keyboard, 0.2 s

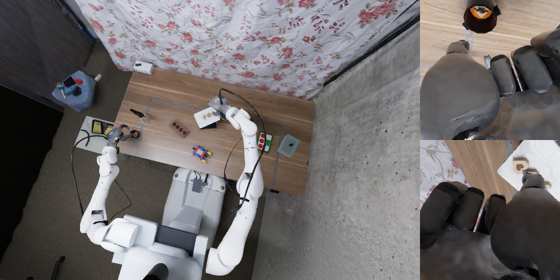R 23 1052 404, -2 100 6, 40 6 -91, 41, tips -29 -145 236, -28 -196 235, 0 -139 141, 17 -145 132, 34 -150 121. L -550 1190 299, 28 94 20, -64 3 77, 36, tips -43 146 235, -42 191 234, -8 139 139, 10 147 132, 30 150 125. Camera 1305, 0 98 20, 100 0 0

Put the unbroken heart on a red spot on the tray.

R> f9 x1 L> z3
